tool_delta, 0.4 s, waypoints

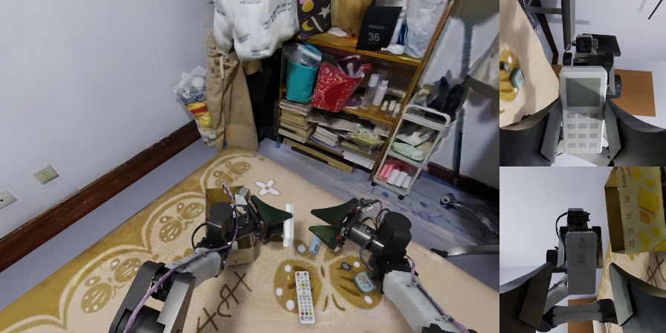R 176 622 396, -74 8 67, 6 100 -6, 70. L 95 627 398, 91 2 42, 0 -100 5, 49. Camera 866, -1 72 70, 100 1 0

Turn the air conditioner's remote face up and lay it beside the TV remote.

R570502451501531501501 L474467515525504515458
